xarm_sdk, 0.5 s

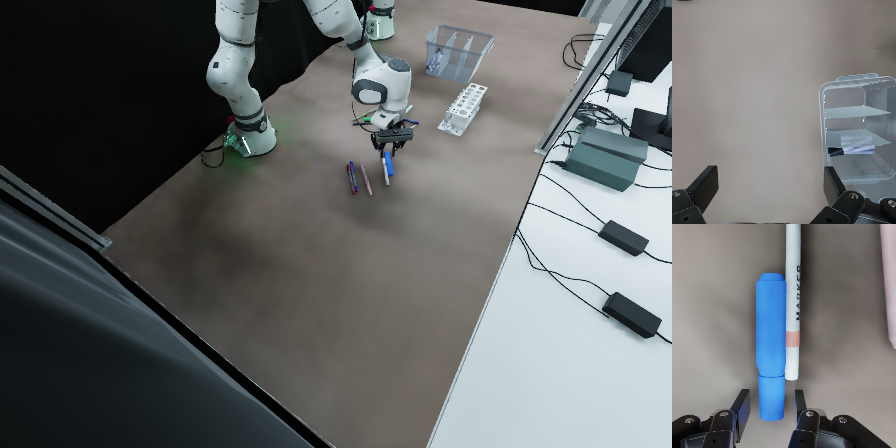R 492 -320 17, -1 -1 -100, -81 -58 1, 41. L 550 524 478, -1 7 -100, -7 -99 -7, 88. Camera 854 -1146 862, -34 44 -83, 83 55 -6
right.set_servo_cartesian([491.9, -320.3, 17.2, 179.6, -0.1, -54.5])
right.set_gripper_position(393)
left.set_servo_cartesian([549.6, 524.0, 478.0, -176.0, 0.9, -4.2])
left.set_gripper_position(850)

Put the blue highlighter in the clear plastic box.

right.set_servo_cartesian([491.9, -320.2, 17.2, 179.6, -0.1, -54.2])
right.set_gripper_position(9)
